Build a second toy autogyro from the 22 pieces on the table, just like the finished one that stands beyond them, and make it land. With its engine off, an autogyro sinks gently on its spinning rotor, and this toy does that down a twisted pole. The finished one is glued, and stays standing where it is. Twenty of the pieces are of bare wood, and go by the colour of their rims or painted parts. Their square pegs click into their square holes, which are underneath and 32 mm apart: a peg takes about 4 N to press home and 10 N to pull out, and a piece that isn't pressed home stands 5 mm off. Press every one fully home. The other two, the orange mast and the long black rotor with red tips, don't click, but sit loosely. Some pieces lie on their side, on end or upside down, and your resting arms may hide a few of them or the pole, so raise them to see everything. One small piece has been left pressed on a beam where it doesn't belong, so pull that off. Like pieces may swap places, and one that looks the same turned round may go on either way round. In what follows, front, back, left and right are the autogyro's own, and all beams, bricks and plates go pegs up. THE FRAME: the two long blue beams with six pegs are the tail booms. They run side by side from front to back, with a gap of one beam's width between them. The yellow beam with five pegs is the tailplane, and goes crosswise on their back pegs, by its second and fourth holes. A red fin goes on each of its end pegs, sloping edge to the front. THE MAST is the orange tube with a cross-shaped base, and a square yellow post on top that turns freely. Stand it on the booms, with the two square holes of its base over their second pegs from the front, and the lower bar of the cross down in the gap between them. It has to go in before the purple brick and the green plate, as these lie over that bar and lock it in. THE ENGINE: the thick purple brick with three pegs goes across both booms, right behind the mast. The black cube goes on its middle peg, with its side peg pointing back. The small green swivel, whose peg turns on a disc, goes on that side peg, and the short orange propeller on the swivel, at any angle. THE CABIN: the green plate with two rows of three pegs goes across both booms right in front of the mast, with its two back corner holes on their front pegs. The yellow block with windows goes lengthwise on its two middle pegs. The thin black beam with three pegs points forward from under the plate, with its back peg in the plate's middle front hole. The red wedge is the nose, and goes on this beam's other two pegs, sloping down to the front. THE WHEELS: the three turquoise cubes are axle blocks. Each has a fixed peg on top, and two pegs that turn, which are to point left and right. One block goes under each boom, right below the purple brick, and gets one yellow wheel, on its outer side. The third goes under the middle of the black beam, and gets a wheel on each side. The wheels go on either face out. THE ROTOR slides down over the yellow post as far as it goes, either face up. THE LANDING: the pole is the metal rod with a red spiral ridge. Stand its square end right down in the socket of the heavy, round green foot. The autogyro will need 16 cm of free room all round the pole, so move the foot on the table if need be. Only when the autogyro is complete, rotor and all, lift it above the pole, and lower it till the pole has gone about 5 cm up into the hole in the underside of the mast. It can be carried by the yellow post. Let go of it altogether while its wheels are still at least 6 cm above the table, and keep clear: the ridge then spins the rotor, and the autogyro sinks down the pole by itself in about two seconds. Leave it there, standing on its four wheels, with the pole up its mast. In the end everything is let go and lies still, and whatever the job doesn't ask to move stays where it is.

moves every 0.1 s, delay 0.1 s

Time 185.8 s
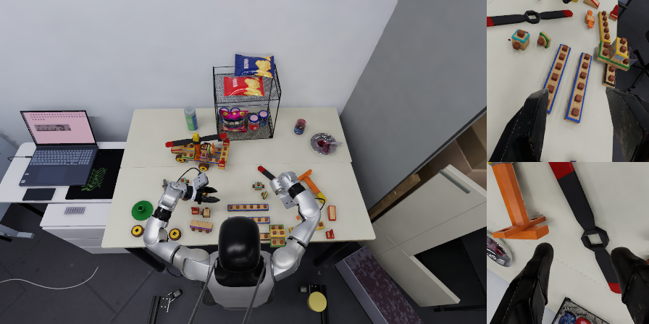C558 R554761378536587535415546473043e560710331 L479743360587549509526470408045e427726313

R539510516509493489500
R525503513507495492500
R525503509507495493500
R530507506507495493500
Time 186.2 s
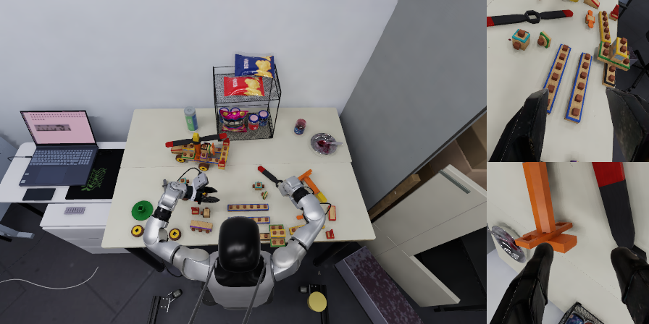C558 R565765382542580543423556471043e565712329 L479743360587549509527470408045e427726313

R534510505507495492500
R523504507506496494500
R519502505506496495500
R519502502505497496500
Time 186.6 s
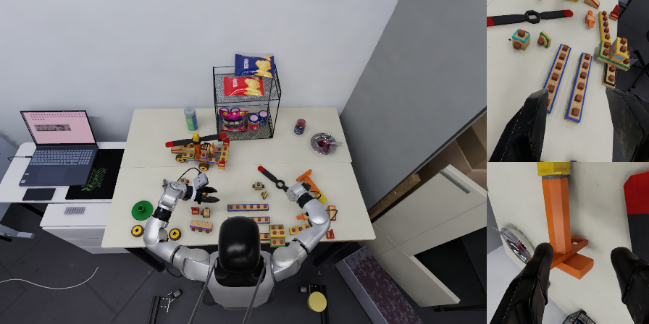C558 R575770382544575549428562470043e569714325 L479742360587549509527470408045e427726313

R519502501504498496500
R515501503504498497500
R514500503504499497500
R512499502503499497500e502493498
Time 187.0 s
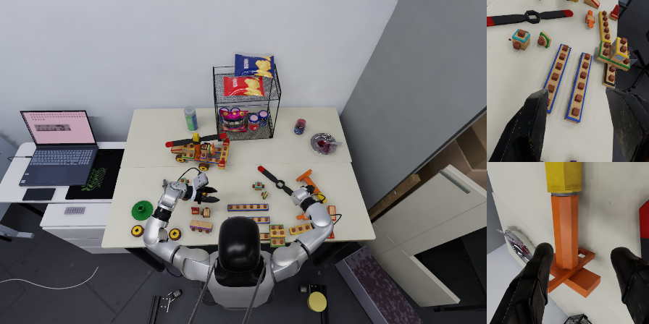C558 R580772381545572552431565470043e571715323 L479742360587549509527470408045e427726313

R511498502503499498500e501492499
R510498501
R511501500502500498500
R510499501502499498500
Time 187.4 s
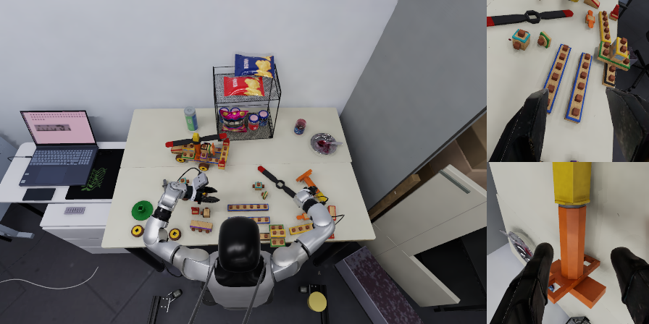C558 R583773381546571554432567470043e572714322 L479743360587549509527470408045e427726313

R509497502502500498500
R506495503
R503496503
R503496503
